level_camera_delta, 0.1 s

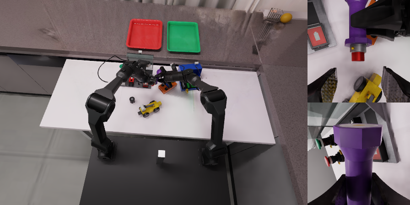R 43 878 629, -80 52 30, 43 84 -32, 30. L -11 822 560, 40 89 23, 87 -28 -41, 55. Camera 995, 2 89 46, 100 -2 0

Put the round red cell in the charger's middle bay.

R500500500500500500470 L500503501500500500499
